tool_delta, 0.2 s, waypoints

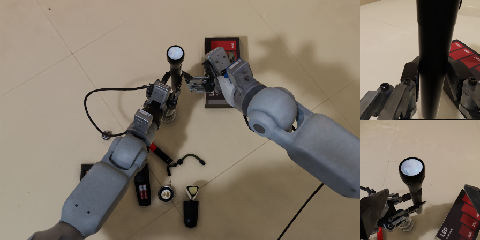R 42 1083 459, -48 62 63, 80 0 60, 91. L -8 1268 503, 42 27 87, 90 0 -43, 28. Camera 1460, 0 96 27, 100 0 0

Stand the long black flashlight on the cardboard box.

R500500500500500500499 L511516502498501501472
